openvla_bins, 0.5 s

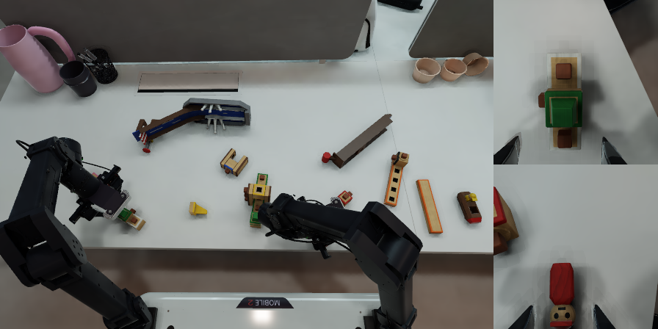R 226 172 852, 70 13 70, 29 84 -45, 41. L -363 114 832, 26 56 79, -51 77 -39, 55. Camera 865, -4 -46 -89

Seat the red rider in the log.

131 128 131 128 128 128 108 128 128 128 128 128 128 162
